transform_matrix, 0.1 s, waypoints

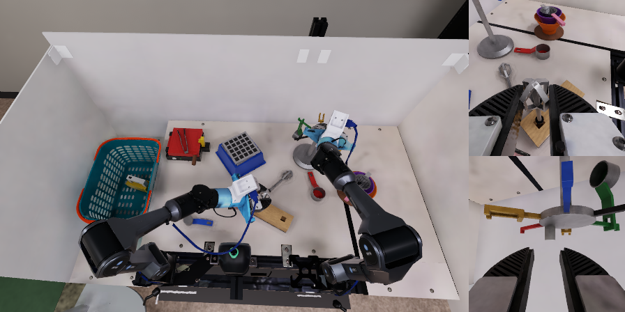R 442 -286 376, 80 -34 -50, 39 92 0, 34. L 210 -56 308, 26 -82 -52, -95 -31 2, 28. Camera -89 29 1077, 50 3 -86, 4 -100 -1
right matrix: -0.462 0.389 0.797 0.442 0.193 0.921 -0.338 -0.286 -0.865 -0.002 -0.501 0.376; gripper: 0.034
left matrix: 0.177 -0.950 0.258 0.210 -0.485 -0.312 -0.817 -0.056 0.857 0.019 -0.516 0.308; gripper: 0.028

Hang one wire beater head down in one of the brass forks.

right matrix: -0.458 0.378 0.804 0.442 0.189 0.926 -0.327 -0.286 -0.868 0.002 -0.496 0.376
left matrix: 0.171 -0.951 0.259 0.209 -0.483 -0.310 -0.819 -0.054 0.859 0.015 -0.512 0.313; gripper: 0.000
